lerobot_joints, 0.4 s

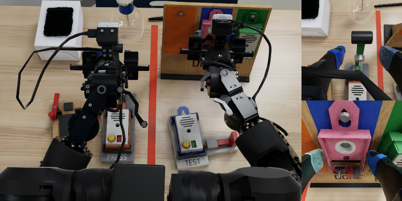R joints 29 25 -37 76 36 -28 -23, 465 -148 190, 90 -2 -44, -2 -100 -1, 60. L joints -19 -7 26 103 -2 27 66, 387 88 216, 78 1 -63, 1 -100 0, 49. Camera -99 -8 1012, 42 1 -91, 2 -100 0
{"right_j1.pos": 29.0, "right_j2.pos": 24.7, "right_j3.pos": -37.0, "right_j4.pos": 76.3, "right_j5.pos": 36.2, "right_j6.pos": -27.7, "right_j7.pos": -23.1, "right_grip.pos": 66, "left_j1.pos": -18.5, "left_j2.pos": -7.3, "left_j3.pos": 25.9, "left_j4.pos": 102.5, "left_j5.pos": -2.4, "left_j6.pos": 27.3, "left_j7.pos": 66.0, "left_grip.pos": 54}

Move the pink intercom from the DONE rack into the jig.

{"right_j1.pos": 29.3, "right_j2.pos": 25.1, "right_j3.pos": -37.0, "right_j4.pos": 77.4, "right_j5.pos": 35.6, "right_j6.pos": -28.2, "right_j7.pos": -23.3, "right_grip.pos": 21, "left_j1.pos": -18.5, "left_j2.pos": -7.3, "left_j3.pos": 25.9, "left_j4.pos": 102.5, "left_j5.pos": -2.4, "left_j6.pos": 27.3, "left_j7.pos": 66.0, "left_grip.pos": 55}
